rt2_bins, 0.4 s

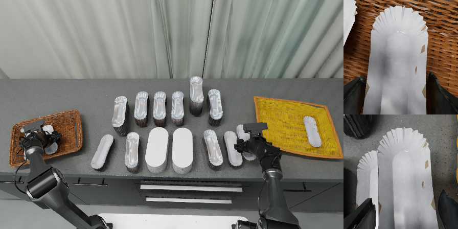R 331 -323 112, 58 3 -82, 6 -100 1, 63. L 390 582 37, 50 26 -83, 46 -89 0, 63. Camera -106 -21 986, 56 2 -83, 0 -100 -2

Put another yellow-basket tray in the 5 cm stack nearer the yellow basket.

0 128 128 128 128 128 128 105 121 107 160 129 128 107 105
